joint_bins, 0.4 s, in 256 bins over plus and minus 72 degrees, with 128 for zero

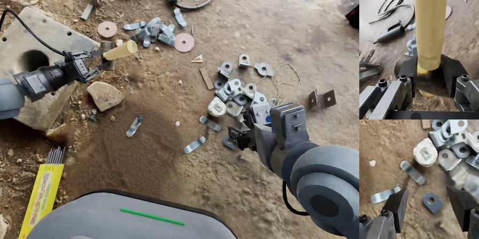R joints -59 30 -21 122 71 -41 34, 309 -171 182, 35 20 -91, 47 -88 -1, 49. L joints 37 -29 56 -78 -15 -26 -18, 451 256 141, 73 -53 -43, -68 -49 -55, 28. Camera 198 -32 708, 18 4 -98, 21 -98 0

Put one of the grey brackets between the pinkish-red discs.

146 124 105 111 96 141 86 119 133 128 121 129 39 124 177 0
